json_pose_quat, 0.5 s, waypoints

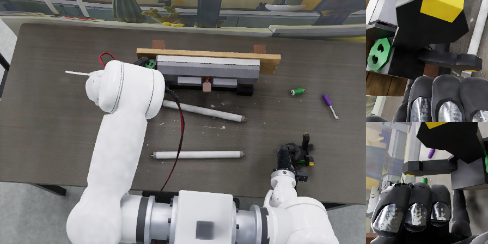R 307 -383 36, 24 -76 -60, -96 -28 -4, 63, tips -24 -116 208, -15 -193 202, 2 -128 109, 15 -127 98, 24 -125 89. L 506 183 235, 76 -65 -1, -1 0 -100, 60, tips -35 120 198, -23 194 194, -18 123 105, -6 123 92, 0 126 80. Camera -41 48 1253, 34 1 -94, 7 -100 1
{"right": {"position": [0.307, -0.383, 0.036], "rotation": [0.254, 0.710, -0.545, 0.366], "gripper": 0.063, "thumb": [-0.024, -0.116, 0.208], "index": [-0.015, -0.193, 0.202], "middle": [0.002, -0.128, 0.109], "ring": [0.015, -0.127, 0.098], "little": [0.024, -0.125, 0.089]}, "left": {"position": [0.506, 0.183, 0.235], "rotation": [0.295, -0.298, 0.643, -0.641], "gripper": 0.060, "thumb": [-0.035, 0.120, 0.198], "index": [-0.023, 0.194, 0.194], "middle": [-0.018, 0.123, 0.105], "ring": [-0.006, 0.123, 0.092], "little": [0.000, 0.126, 0.080]}}

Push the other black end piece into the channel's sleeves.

{"right": {"position": [0.309, -0.385, 0.036], "rotation": [0.254, 0.710, -0.546, 0.366], "gripper": 0.023, "thumb": [-0.014, -0.122, 0.208], "index": [-0.008, -0.186, 0.201]}, "left": {"position": [0.506, 0.182, 0.235], "rotation": [0.296, -0.298, 0.643, -0.640], "gripper": 0.062, "ring": [-0.006, 0.123, 0.093]}}
